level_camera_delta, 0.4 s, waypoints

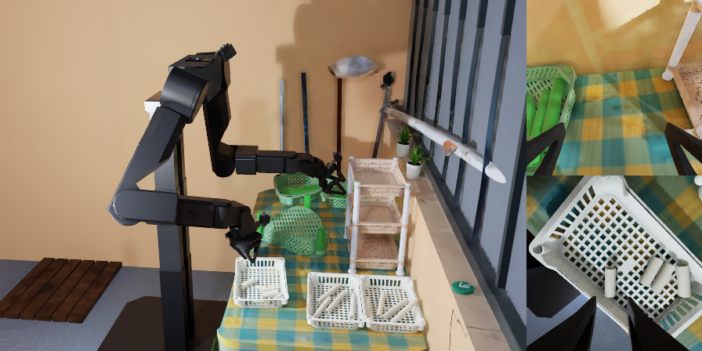R -43 817 1507, 19 97 18, 68 0 -73, 30. L 306 766 1986, 84 54 -2, -11 14 -98, 99. Base. Camera 921, 0 34 94, 100 0 0

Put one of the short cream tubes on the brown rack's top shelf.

R503515503492493502499 L500500500 B500500500
